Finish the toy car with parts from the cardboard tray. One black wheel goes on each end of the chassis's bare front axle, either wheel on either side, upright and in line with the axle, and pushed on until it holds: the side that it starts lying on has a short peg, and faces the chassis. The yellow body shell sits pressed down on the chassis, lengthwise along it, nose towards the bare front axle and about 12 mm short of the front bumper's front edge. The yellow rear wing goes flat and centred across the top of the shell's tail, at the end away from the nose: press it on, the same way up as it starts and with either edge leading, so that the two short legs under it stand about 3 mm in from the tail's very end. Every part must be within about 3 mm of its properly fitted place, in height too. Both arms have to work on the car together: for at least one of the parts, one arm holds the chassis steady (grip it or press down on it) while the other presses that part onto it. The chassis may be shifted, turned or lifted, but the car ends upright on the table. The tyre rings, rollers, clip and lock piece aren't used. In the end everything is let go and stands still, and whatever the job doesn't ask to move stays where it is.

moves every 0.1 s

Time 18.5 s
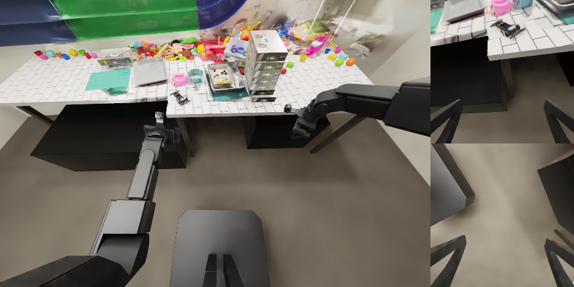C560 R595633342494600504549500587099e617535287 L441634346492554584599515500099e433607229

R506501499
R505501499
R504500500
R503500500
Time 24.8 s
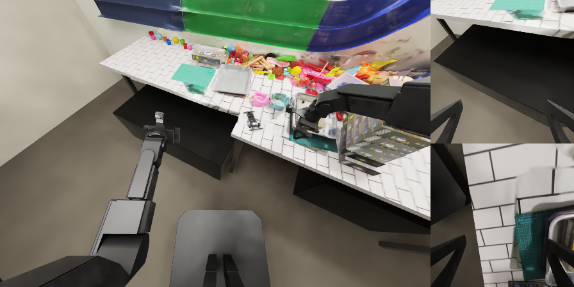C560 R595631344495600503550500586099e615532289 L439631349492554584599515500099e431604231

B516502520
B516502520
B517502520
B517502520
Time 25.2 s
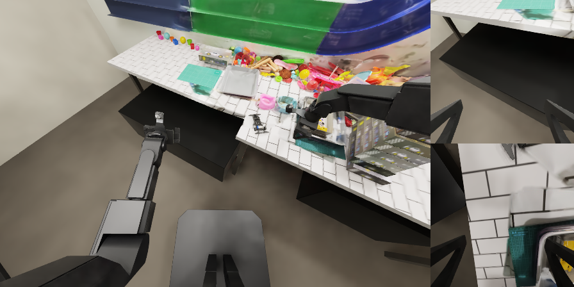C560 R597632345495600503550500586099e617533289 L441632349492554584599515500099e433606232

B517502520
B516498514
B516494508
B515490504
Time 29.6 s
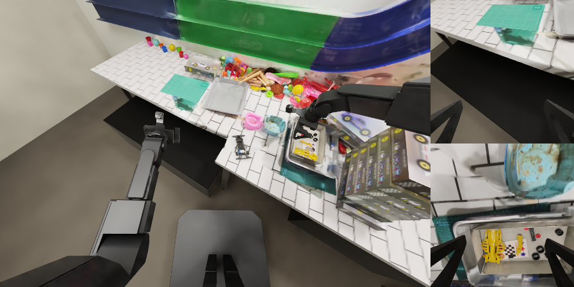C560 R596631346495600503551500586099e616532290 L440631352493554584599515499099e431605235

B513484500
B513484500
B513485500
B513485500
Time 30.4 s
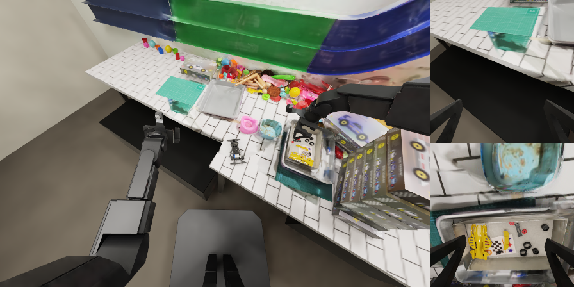C560 R596634344495600503550500587099e616535289 L440634348492554584599515500099e432608231

B513484500
B513484500
B513484500
B513484500
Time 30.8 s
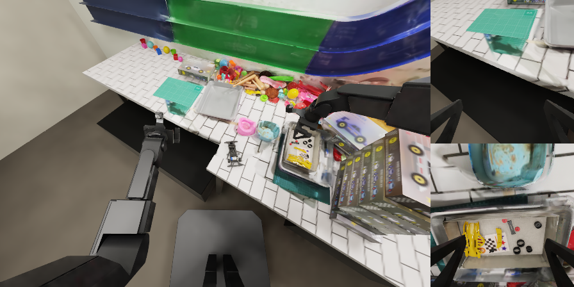C560 R598633343495600503550500586099e617534288 L441633348492554584599515500099e433607231

B513484500
B513484500
B513484500
B513484500
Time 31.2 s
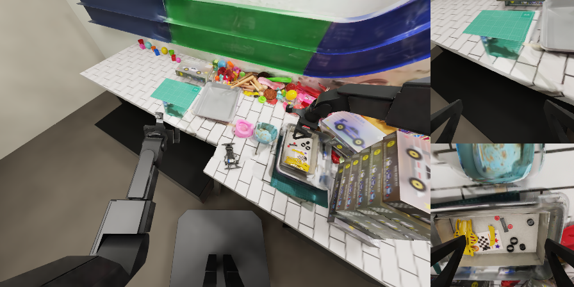C560 R600631346495600503551500586099e619532291 L443631352493554584599515499099e434604235

B513484500
B513484500
B513485500
B513485500
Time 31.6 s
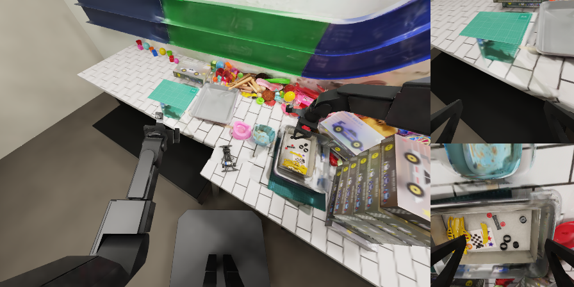C560 R598635343495600503550500587099e618536288 L441635347491554584599515500099e434608230

B513485500
B513484500
B513484500
B513484500
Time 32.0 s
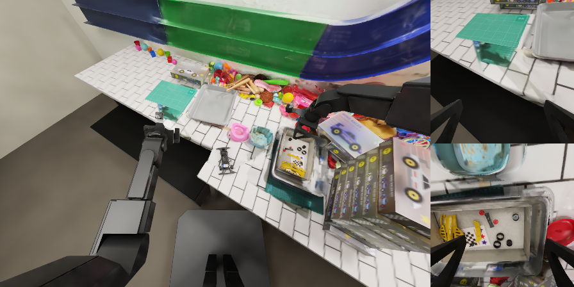C560 R599630340495600503551500586099e618531284 L443630346493554584599515499099e433604229

B510488500
B506491500
B503495500
hold
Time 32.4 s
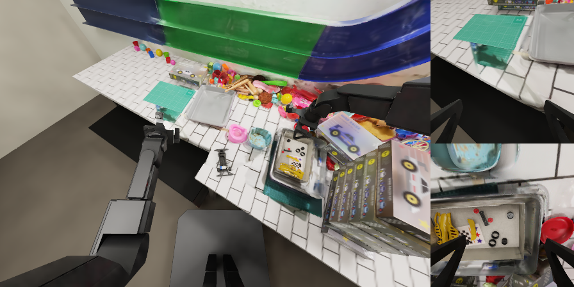C560 R598635347495600503550500587099e618536292 L441635351492554584599515500099e434608234

hold
hold
R500503500501500499494 L507501497498500499500
R501506500501499499494 L514502494496499499500
R501514499502497498477 L531502487493498498493
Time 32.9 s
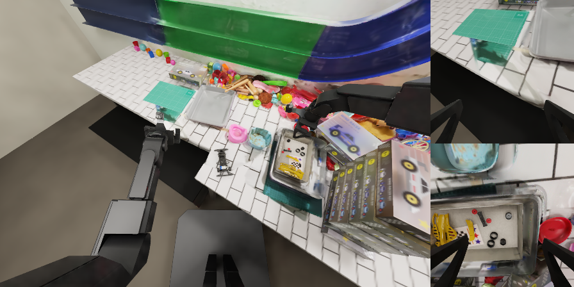C560 R598635348496600505549497587088e618536292 L442636350489558580599515502098e436609234

R504521499503497496481 L548503480490499496494
R502528495501497495470 L561505475488500494490
R503530495501497495481 L559505474487498495494
R506528498502498495471 L558503476488498495491
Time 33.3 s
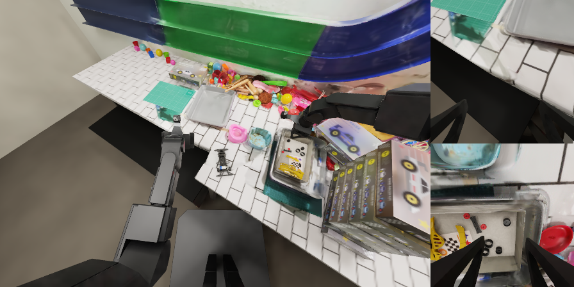C560 R597643348500600510544491589047e615540293 L462638340490573567599510504085e449611232

R510526499502499495483 L559503476489499495494
R509521498501500496485 L557504475488499495491e525501500
R508516497501500496494 L558506473487498495494e521500504
R507509499 L558504476487500496491
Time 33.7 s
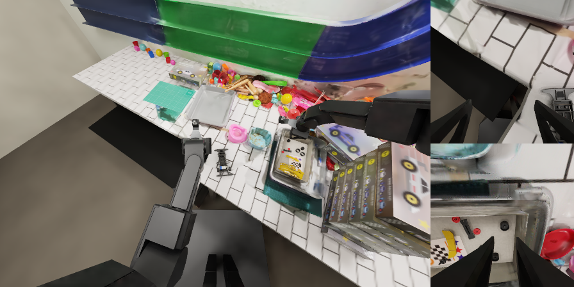C560 R599649349504599513542486590027e613543294 L482640330492585552600505507074e460612232

R505506498 L559505476487499495494
R504505498 L558507477487499495491
R504505498 L555511476487499495494e519497512
R504505498 L542520484489499497494e506498517
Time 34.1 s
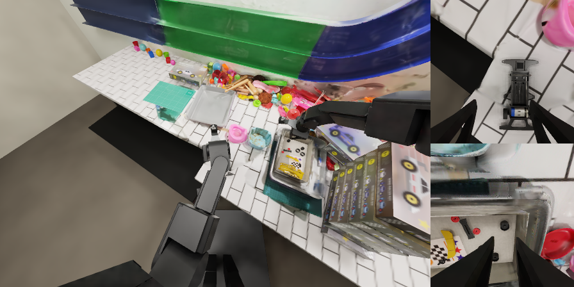C560 R599649348505599513542486590027e613544294 L504643319496593535599500511063e472611234

R503504498 L531527493492503500500
R503503499 L515523502495500500500
R502501500 L512518502497500499500e494499517
L505510501e490500514
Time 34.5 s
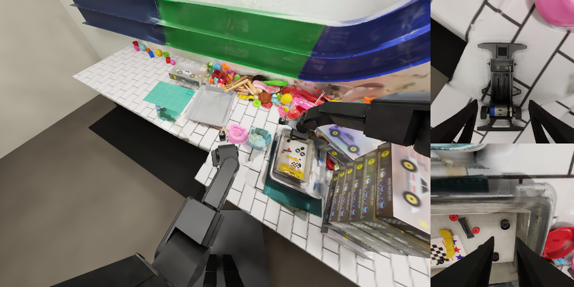C560 R600650348505599513542486590027e612544294 L510651318499596528599498512061e473610238

L497502505501503503500
L499500502
L500500502
L500500502
L500500502
L500500502
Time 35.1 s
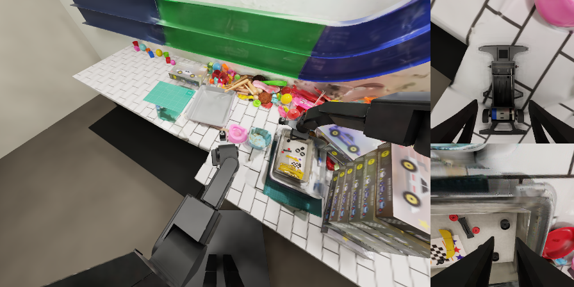C560 R600650348505599513542486590027e612544294 L510652319498596529599499510061e471610240

L499500502
hold
hold
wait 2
R500504500 L500503502
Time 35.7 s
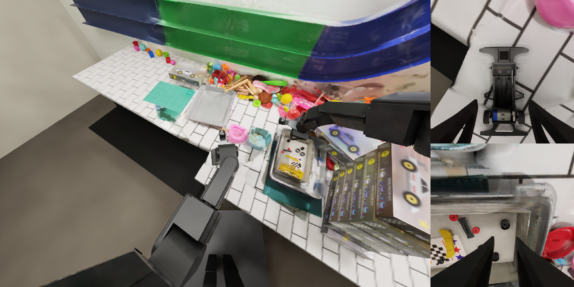C560 R600650348505599513542486590027e612545294 L510652319497596529599500510061e471610241

R500507500 L501506503
R502515501 L500514506
R503520502500501500500 L500521508e488498519
R505522502 L499523507e486497522
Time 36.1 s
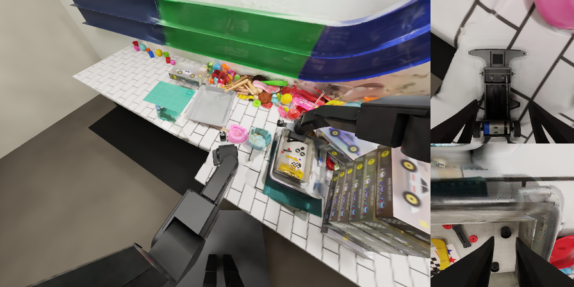C560 R599656348504599513542487590027e609548296 L511657322499596529599497511061e470609244

R506520502 L493521509501502504500
R506513504 L498517502
R505508504 L500513497
R504503503 L501506499e495499508
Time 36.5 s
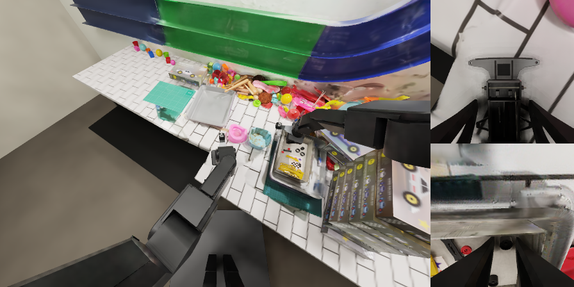C560 R600661349505599513543487589027e604552297 L509662323497595530599499511061e467609248

R503501501 Le495499508
R502501500
R502501500 L500502498
R502501500 L500501498
R502501500 L500501497
R502501500 L500501498
R502501499
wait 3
R501500499
hold
hold
Le496499505
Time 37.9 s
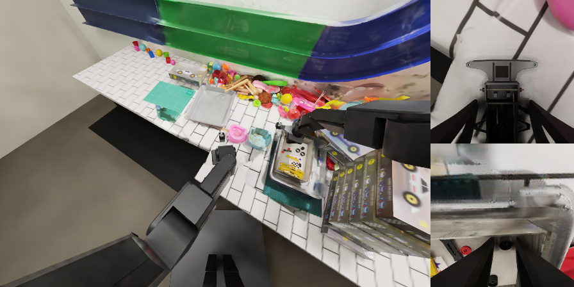C560 R600661349505599513543486589027e604552297 L510663324498595530599499510061e466608250

Le496499505
hold
R498500500500500500473 L499500501500500500460
R498500500500500500473 L499500501500500500460
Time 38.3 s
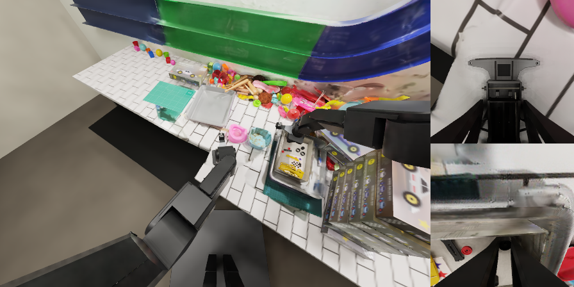C560 R601661349505599513543486589014e604552297 L509663323497595530600500510041e465608250

R498500500499500500486 L500499500500500500460
R498499500499500501486 L501499500500500500466
R500499500500500500486 L501499500500500500466
L501499500500499500466
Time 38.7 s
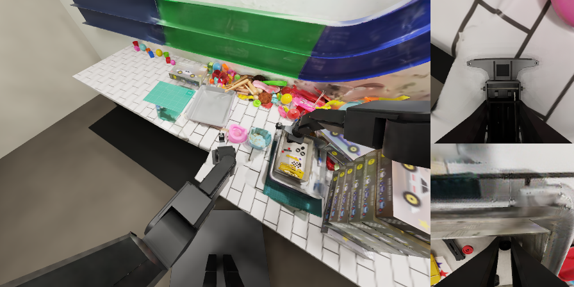C560 R601661349505599512543486589014e605552297 L509663323497596529600500510035e465608250

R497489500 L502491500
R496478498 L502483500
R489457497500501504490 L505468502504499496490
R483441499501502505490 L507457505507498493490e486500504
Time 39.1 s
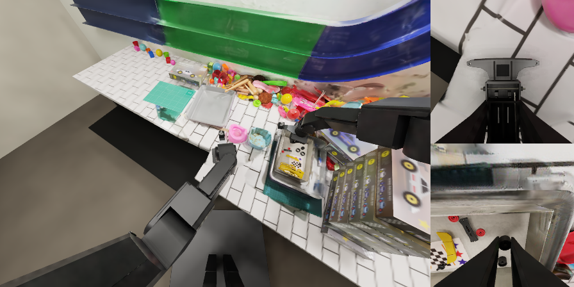C560 R601653345508599509545489589007e611547294 L510655323499596529599498512035e464609250

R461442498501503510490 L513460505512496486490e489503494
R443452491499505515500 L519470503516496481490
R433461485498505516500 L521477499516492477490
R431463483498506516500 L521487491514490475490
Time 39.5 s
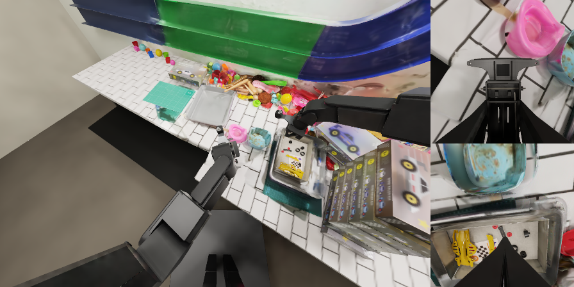C560 R582636341493600506556500583000e620539290 L516644326520584551594469515035e462610244

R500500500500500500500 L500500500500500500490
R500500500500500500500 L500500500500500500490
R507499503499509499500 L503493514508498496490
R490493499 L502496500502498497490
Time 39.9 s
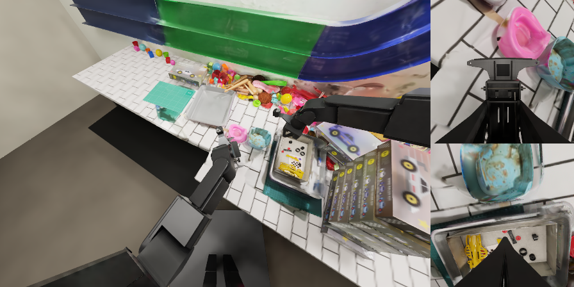C560 R580635339491599505558502581000e621539289 L518644326523581554593465514035e463611241

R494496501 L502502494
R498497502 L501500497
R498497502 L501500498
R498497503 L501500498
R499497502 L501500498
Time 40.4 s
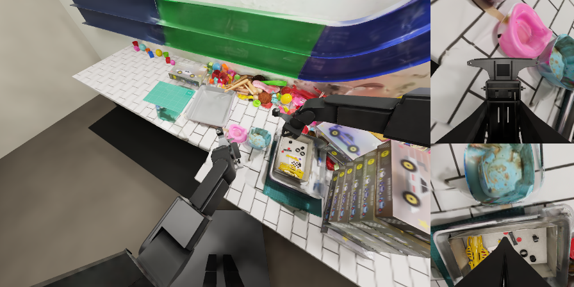C560 R579635340490599505558502581000e621539289 L518644325523581553593465514035e463611240

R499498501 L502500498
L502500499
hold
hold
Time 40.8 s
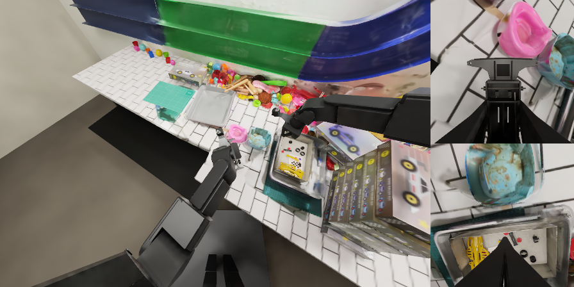C560 R579634340490599505558502582000e621538289 L518644325523582553592465514035e463611240

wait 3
R502500501500495499514 L496499502
R504501500500490498506 L493499504
R509502502500481495508 L483497508
R514502504500474492500 L474497512e474498514
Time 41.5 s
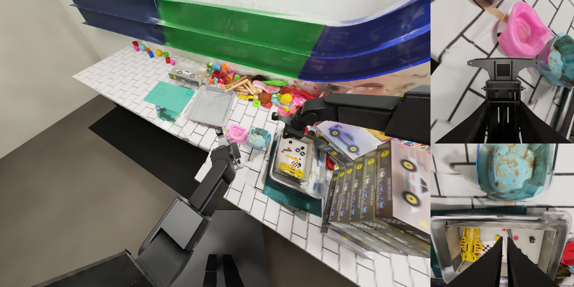C560 R581635338493600503537500593007e620537290 L516644325524582552592463515035e462611240

R515503506501472491510 L466497516e467498516
R513502506501471491508 L465493520503500503490
R512502504500471491511 L474489520
R512502505500472492508 L474491517
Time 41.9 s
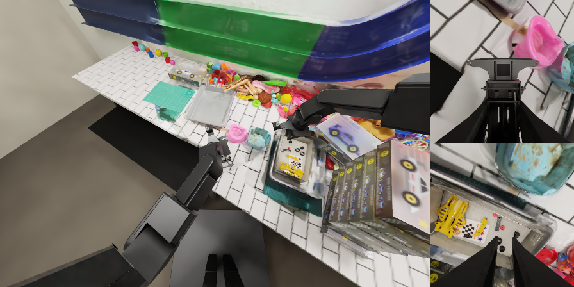C560 R586636338503600504492497600020e616534294 L507643329524582552592464515035e452610243

R512502504501471492509 L467492519
R512503503502471491506 L465492520
R509504499504471492500 L469491520
R504505496505468493500 L469491519
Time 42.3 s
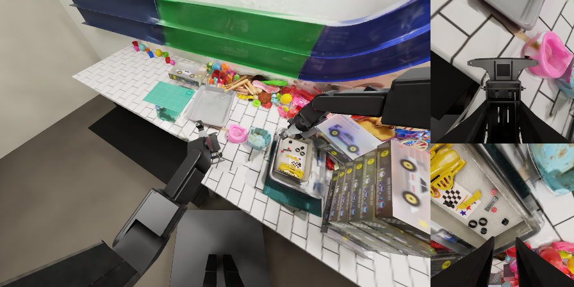C560 R592637341514598515450494586026e614531296 L496642333524582552592464515035e446609245

R504506492504469494500 L474493516
R508506492505470493500e511502491 L480494513
R513506493506471492500e514505488 L489495510
R509510489505473495500 L492495508
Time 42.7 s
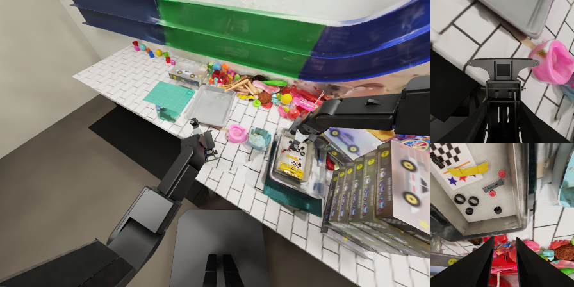C560 R596637343514593533417493555026e617531294 L492641335523582552592464515035e442608246

R508516489503474494500 L493495508
R510518491502477494500 L493496507
R510522500501487495500e502520495 L493496507
R512528504499495497500e500528495 L493496507
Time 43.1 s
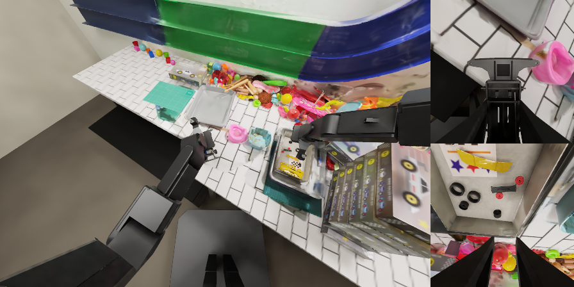C560 R596644341508591540404496527026e618533293 L491641336523582553592465515035e442608246

R511528506 L495497506
R515518509501502497500 L498499503
R505508509
R501504507e499508499
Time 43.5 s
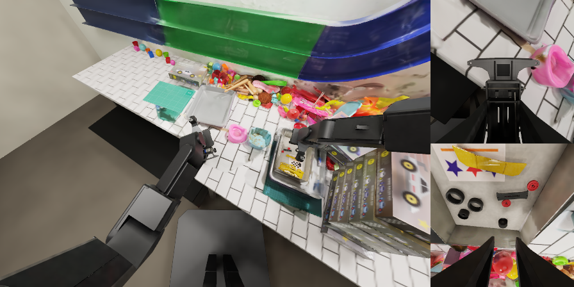C560 R599649343509591541404497528026e617539292 L491640337523582553592464515035e442608247

R502504502e501507497
R504504500
R505503500
R505502501
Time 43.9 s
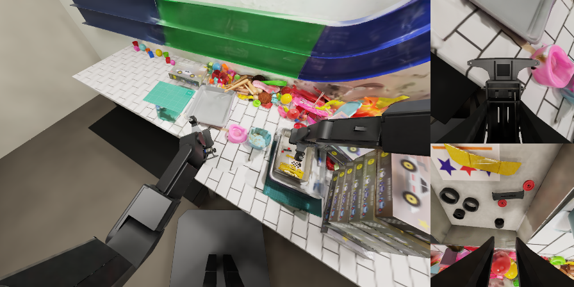C560 R599650343509591541404497528026e617541291 L490640337523582553592464515035e442608247

R504502501
R503502500
R501502499
R500502499
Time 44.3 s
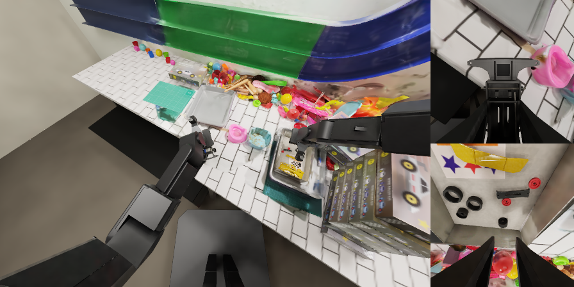C560 R600650343510591541404498528026e617541291 L490640337523582553592464515035e442608247

hold
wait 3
R500504501
R501507503499500500500
R503515505499499499500
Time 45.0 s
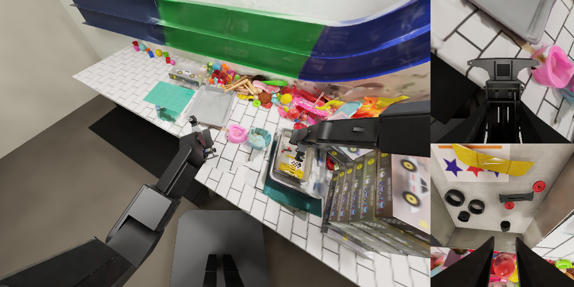C560 R601652344510591540404498529026e616543291 L490640337523582553592464515035e442608247

R503520509e491521500
R505521508e491523499
R504519507
R504511509
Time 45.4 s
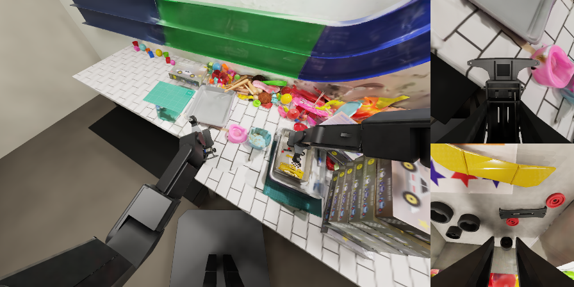C560 R602660345511592539404499528026e613549292 L490640337523582553592464515035e442608247

R501505509
R501502505
R500501502
hold
